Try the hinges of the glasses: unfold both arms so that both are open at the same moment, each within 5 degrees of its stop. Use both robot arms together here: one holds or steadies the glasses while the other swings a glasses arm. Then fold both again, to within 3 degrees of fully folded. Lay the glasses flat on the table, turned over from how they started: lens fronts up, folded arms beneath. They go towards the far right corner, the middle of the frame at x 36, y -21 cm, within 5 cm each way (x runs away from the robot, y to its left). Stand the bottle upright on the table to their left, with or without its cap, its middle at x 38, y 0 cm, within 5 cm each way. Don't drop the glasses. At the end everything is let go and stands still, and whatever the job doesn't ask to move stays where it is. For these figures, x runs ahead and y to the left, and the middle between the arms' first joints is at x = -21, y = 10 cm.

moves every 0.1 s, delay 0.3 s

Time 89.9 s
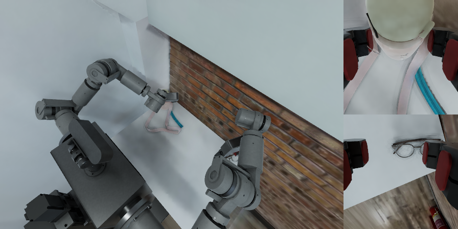C558 R584745330499600505595500530106e551628266 L488752440499584554600500501096e428630396

hold
hold
L500500500500500500511
L500500500500500500506
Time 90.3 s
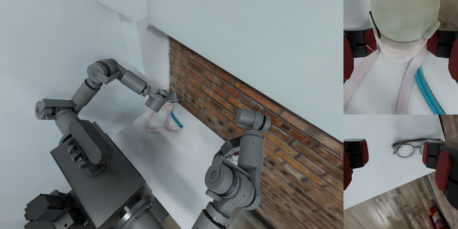C558 R584745330499600505595500530106e551628266 L488753440499585553600500502076e428631396

L500500500500500500508
L500500500500500500509
L500500500500500500508
L500500500500500500508
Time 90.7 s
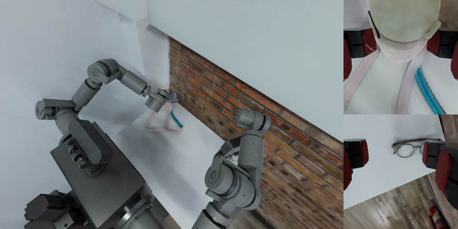C558 R584745330499600505595500530106e551628266 L488753440499585553600500502074e428631396

L500500500500500500508
L500500500500500500509
L500500500500500500508
L500500500500500500508
L500500500500500500509
L500500500500500500507
L500500500500500500507
L500498499500500500508
L500496498500500500508
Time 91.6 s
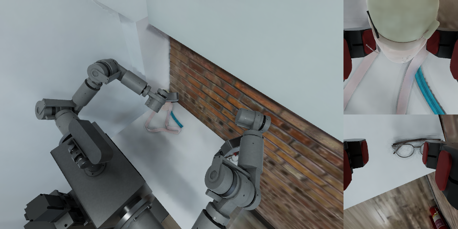C558 R584745330499600505595500530106e551628266 L487753440499585553600500502074e428631396

L500484497500500500509
L500473496500500500509e494490500
L500482498501500500508e496494502
L500496500500500500507
L500500500500500500508
L499500499500500500507
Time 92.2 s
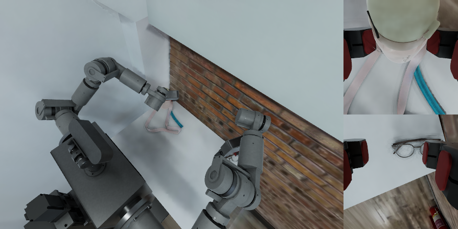C558 R584745330499600505595500530106e551628266 L488746439499584554600500501073e427628396

L500500500500500500507
L500500500500500500509
L500500500500500500508
L500500500500500500506
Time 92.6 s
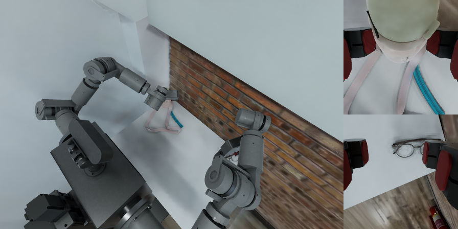C558 R584745330499600505595500530106e551628266 L488745439499584554600501501073e427628396

L500477498500500500508
L500454497500500500509
L501447496500500499508
L501448495500500500508
L511462489500508500508e490477484
L520476483500516500509e486475487
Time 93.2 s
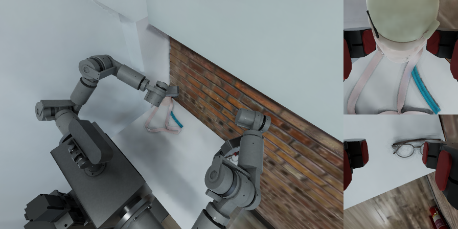C558 R584745330499600505595500530106e551628266 L488733438499584554600500501073e425623394

L528487476500522500508
L534495472500525499506
L536497472500526499508
L535498471500527500509e486484494
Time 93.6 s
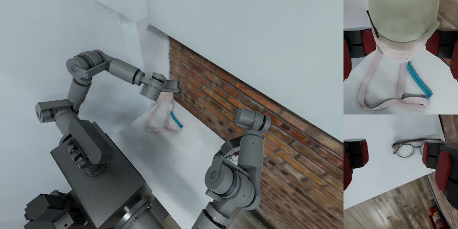C558 R584745330499600505595500530106e551628266 L493719432507584553599501485074e420614390

L534500471500526499508e486483492
L534502470500526499508
L537506466500526500507
L540510462500526500509e502502499
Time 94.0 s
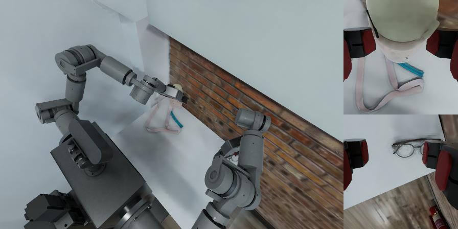C558 R584745330499600505595500530106e551628266 L508718420528584546585500448074e415609390

L540516459500526499509e505502496
L540519457500526499507
L539521457500527500508
L539523456500527500508
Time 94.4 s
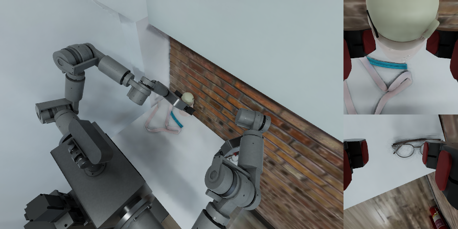C558 R584745330499600505595500530106e551628266 L524721405544584532559499419073e414609391

L539523457500526500507e520524502
L538523457500526500506e523528499
L528528466499518500507
L519532477499510500508
